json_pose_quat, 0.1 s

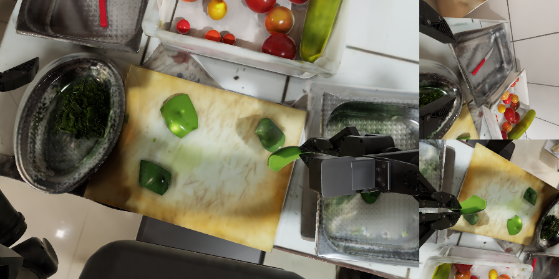R 311 -142 149, 15 40 -90, 92 28 28, 6. L 374 444 134, 76 -30 -58, -37 -93 1, 103. Camera 168 5 770, 19 5 -98, 27 -96 0
{"right": {"position": [0.311, -0.142, 0.149], "rotation": [0.053, -0.558, -0.800, -0.214], "gripper": 0.006}, "left": {"position": [0.374, 0.444, 0.134], "rotation": [0.088, 0.872, -0.164, 0.452], "gripper": 0.103}}

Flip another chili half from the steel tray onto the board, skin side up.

{"right": {"position": [0.303, -0.119, 0.146], "rotation": [0.027, -0.517, -0.810, -0.276], "gripper": 0.004}}
